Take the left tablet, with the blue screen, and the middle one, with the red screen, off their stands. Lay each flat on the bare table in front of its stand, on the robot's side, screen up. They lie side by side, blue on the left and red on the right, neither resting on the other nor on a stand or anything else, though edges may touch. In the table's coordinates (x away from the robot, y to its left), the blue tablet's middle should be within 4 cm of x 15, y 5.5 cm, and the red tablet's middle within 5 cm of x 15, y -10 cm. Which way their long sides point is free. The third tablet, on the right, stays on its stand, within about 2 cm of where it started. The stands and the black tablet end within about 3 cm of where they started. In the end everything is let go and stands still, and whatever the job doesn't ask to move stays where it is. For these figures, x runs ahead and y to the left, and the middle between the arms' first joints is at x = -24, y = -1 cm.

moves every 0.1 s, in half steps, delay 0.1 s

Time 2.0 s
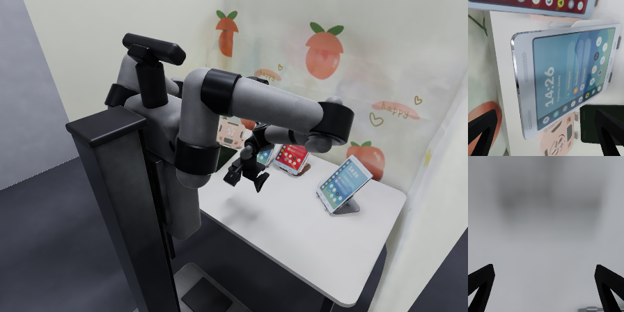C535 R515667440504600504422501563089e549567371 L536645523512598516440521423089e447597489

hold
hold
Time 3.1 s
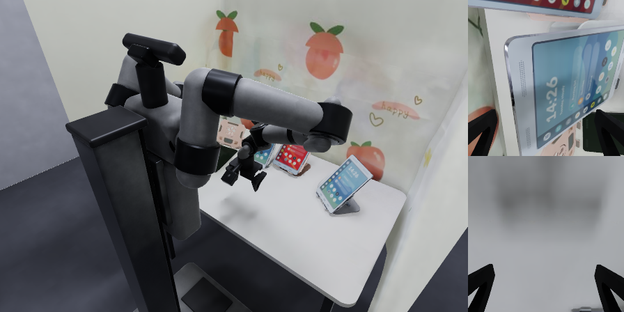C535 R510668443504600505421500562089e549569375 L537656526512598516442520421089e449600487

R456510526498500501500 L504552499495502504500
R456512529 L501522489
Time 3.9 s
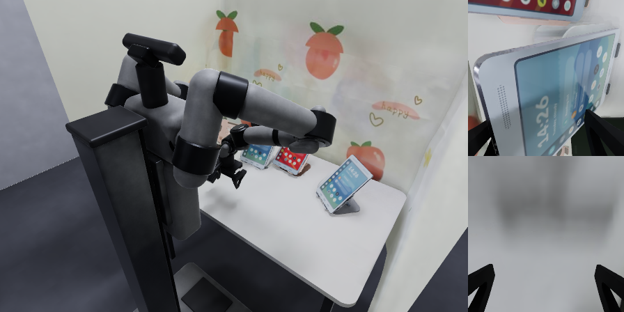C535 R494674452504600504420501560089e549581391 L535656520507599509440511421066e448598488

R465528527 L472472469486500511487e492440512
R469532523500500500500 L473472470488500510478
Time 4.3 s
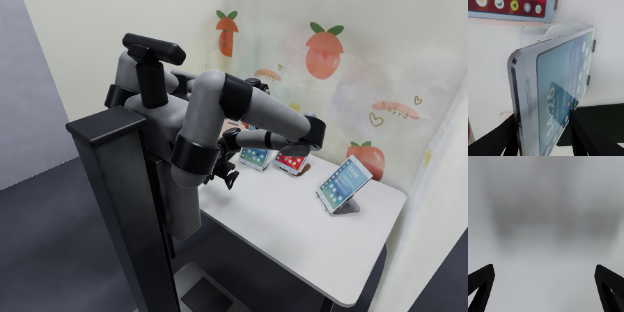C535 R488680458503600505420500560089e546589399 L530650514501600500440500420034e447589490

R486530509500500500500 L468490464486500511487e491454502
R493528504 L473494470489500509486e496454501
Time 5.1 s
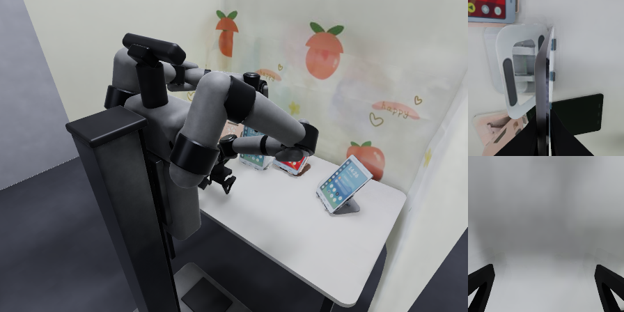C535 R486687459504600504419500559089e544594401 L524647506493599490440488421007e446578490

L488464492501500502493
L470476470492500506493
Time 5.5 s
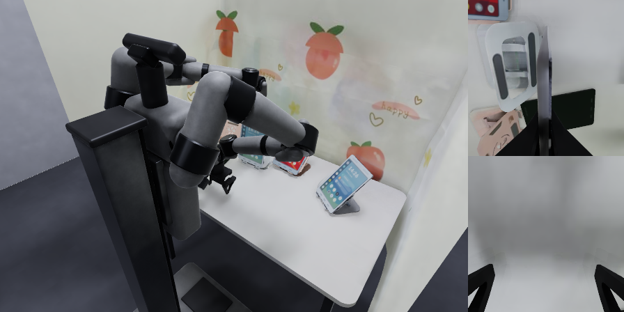C535 R486687459504600504420500559089e544594401 L521643502491599487440484421007e444574490

L439518439478500518493
L447512445482500515493
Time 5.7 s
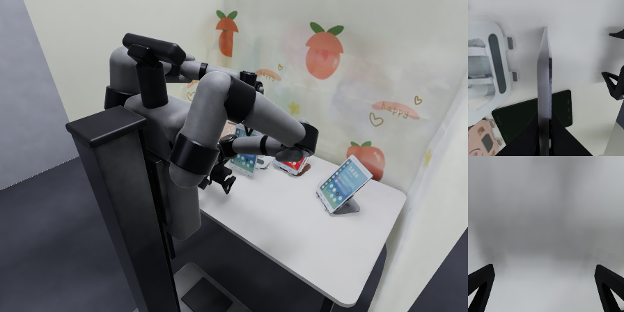C535 R486687459504600504420500560089e544594401 L513647494483596478442472424007e442572490

L445514439479498515493
L456510450483500511493
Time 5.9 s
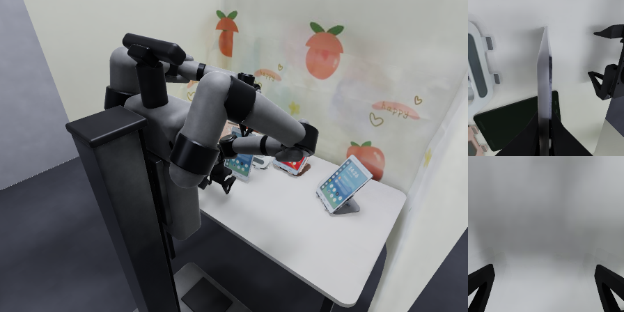C535 R486687459504600504420500560089e544594401 L509648488478594472443465426007e440572490

L469506466488500510493e496478495
L483502483494498505493e502476493
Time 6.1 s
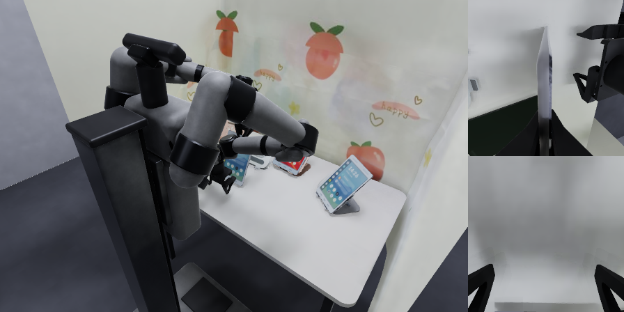C535 R486687459504600504420500560089e544594401 L504650483475591467445458428007e439571490

L497494500
L508488506
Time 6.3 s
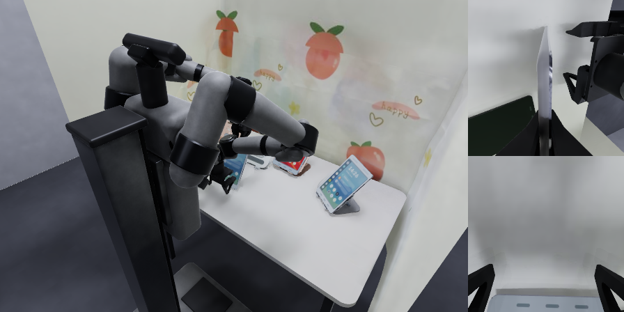C535 R486687459504600504420500560089e544594401 L503650483474591467446458427007e439570490

L506490501
L504492499
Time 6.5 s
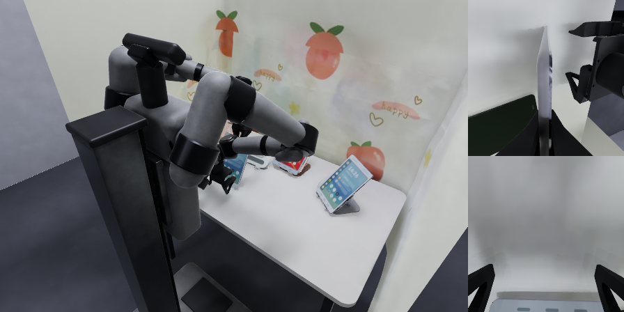C535 R486687459504600504420500560089e544594401 L504650483474591467446458427007e439569490

L504492499
L503494500
L503496500
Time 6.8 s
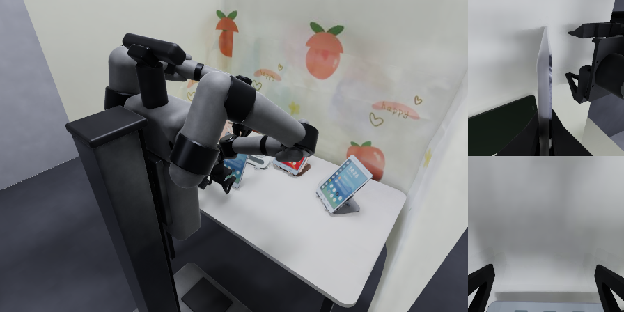C535 R486687459504600504420500560089e544594401 L504649483475591467445458427007e439569490

hold
hold
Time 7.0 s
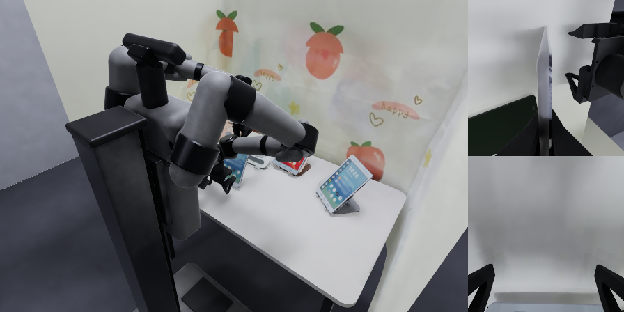C535 R486687459504600504420500560089e544594401 L504649483475591467445458427007e439569490

hold
R500504500
R500508500
R500510500
R500510500
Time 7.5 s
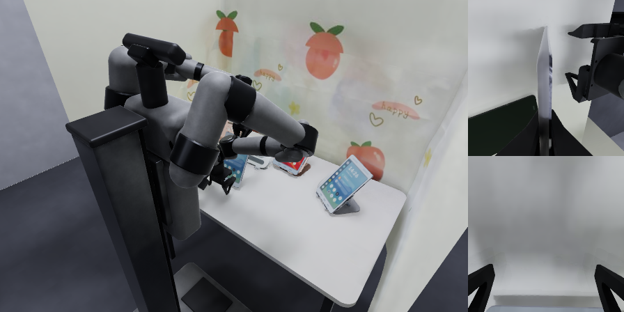C535 R486688459504600504420501560089e544595402 L504649483475591467445458427007e439569490

R500510500
R500510500
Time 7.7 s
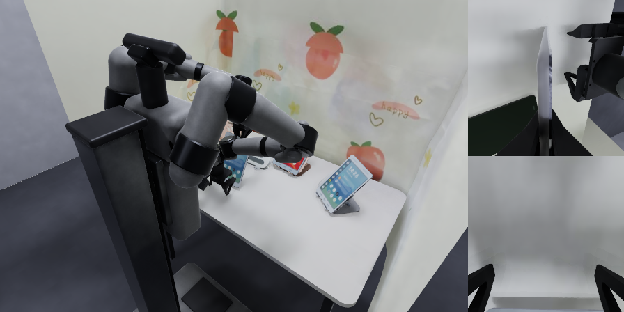C535 R486688459504600504420501560089e544595402 L504649483475591467445458427007e439569490

R500510500
R499512498
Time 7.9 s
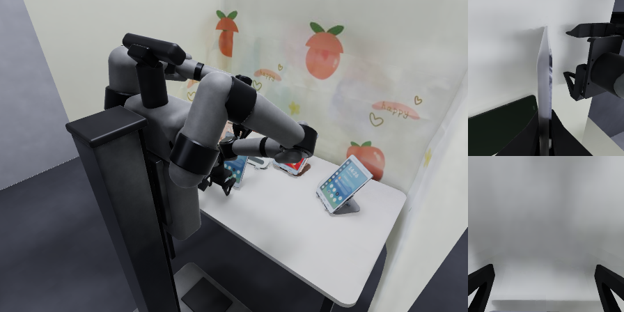C535 R486689459504600504420501560089e543596402 L504649483475591467445458427007e439569490

R497510497
R499510498
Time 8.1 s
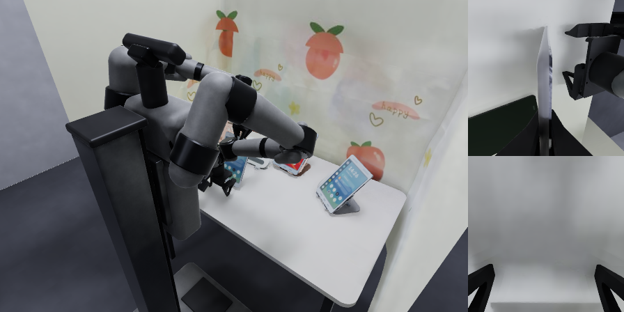C535 R486690459504600504420501560089e543596402 L504649483475591467445458427007e439569490

R500500500
hold
R500498500
R500496497
R500496497
R502496496
R500496497
R500496497
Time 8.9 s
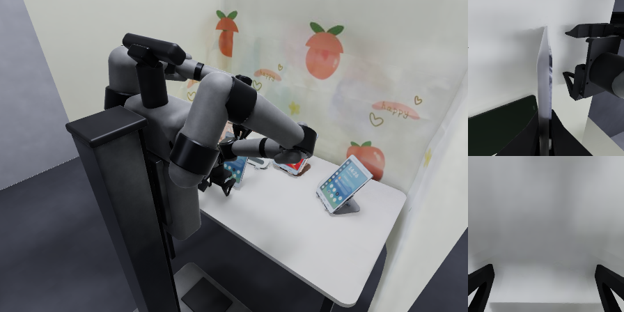C535 R485689459504600504420500560090e543596402 L504649483475591467445458427007e439569490

hold
hold
hold
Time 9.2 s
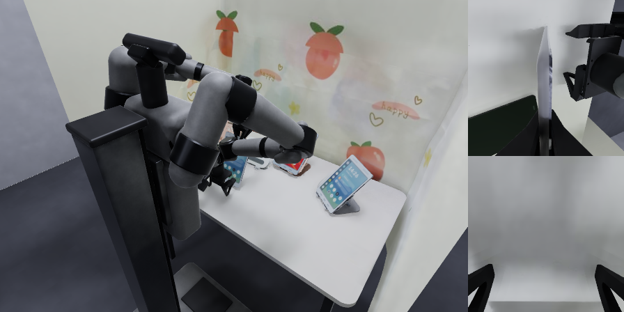C535 R486689459504600505420500560090e543596402 L504649483475591467445458427007e439569490

hold
hold
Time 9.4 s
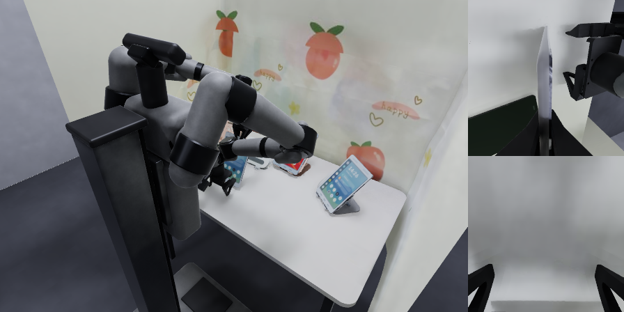C535 R486689459504600505420500560090e543595402 L504649483475591467445458428007e439569490

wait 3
L495504491497500503493
L492508481494500502493
L484518472489500506493
L479528468488500507493e506504498
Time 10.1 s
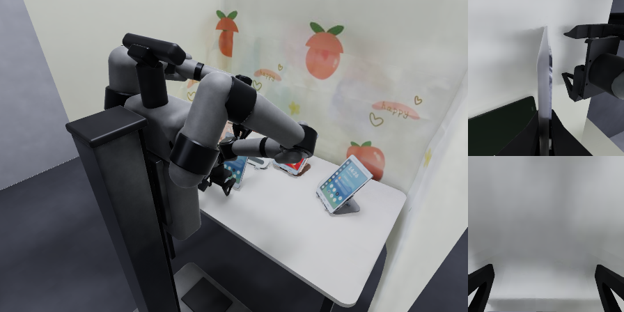C535 R486689459504600505420500560090e543595402 L504650482474590464445456428007e439569490

L480530475491500508493e507500496
L486524486495500507493
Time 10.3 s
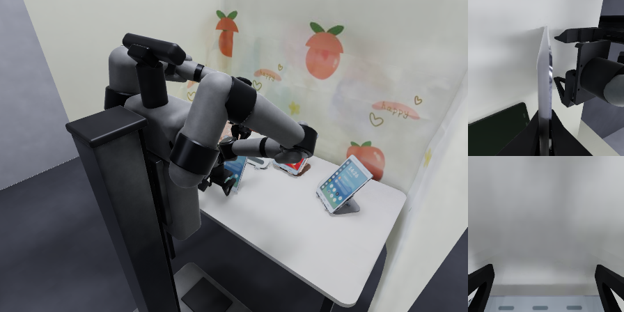C535 R486689459504600505420500560090e543595402 L501653478471587460448450431007e440570489

L505514503498500501514
L509518508500502500509
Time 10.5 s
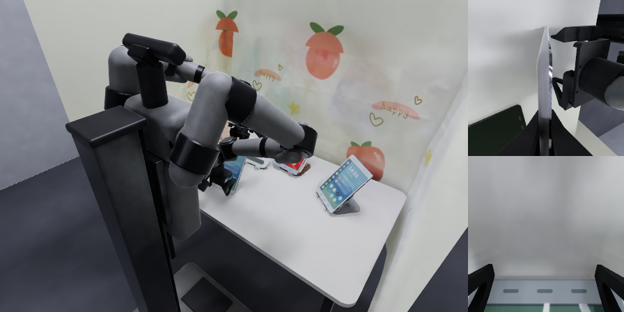C535 R486689459504600505420500560090e543595402 L501653478471587459448450431007e441570489

L511526517501502502521
L514534520503502503513e530510493
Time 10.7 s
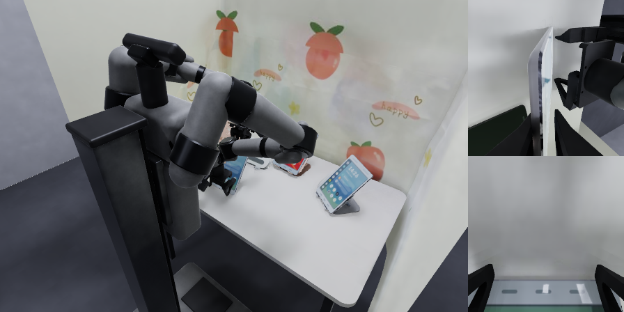C535 R486689459504600505420500560090e543595402 L503655481472587460447451430020e442571489

L515540518500502503522e534512490
L510540512500502503515
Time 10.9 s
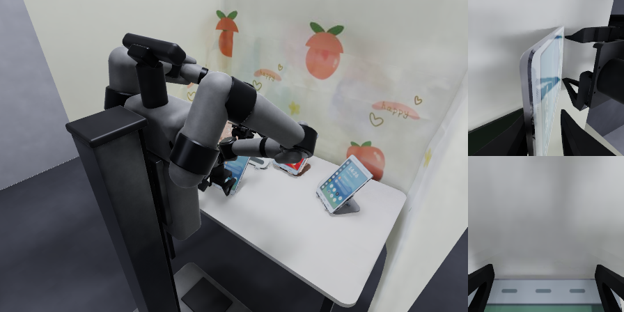C535 R486689459504600505420500560090e543595402 L505658483471587460448451430033e445572488

L512542511498502501522
L510548512500502503515
